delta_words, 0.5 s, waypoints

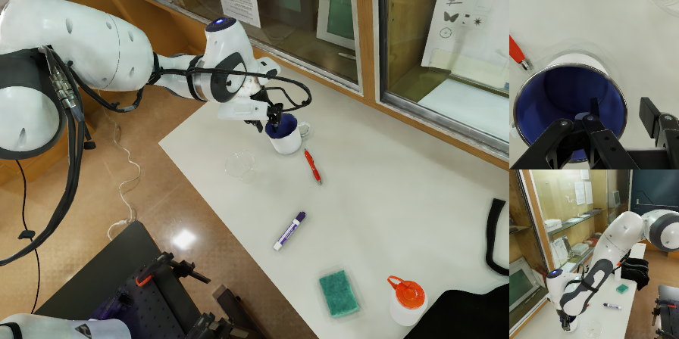R -184 638 608, 0 100 -1, -96 0 30, 45. Camera 714, -28 78 57, 94 33 0

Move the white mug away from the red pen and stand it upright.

R away 2 cw 1 close 45
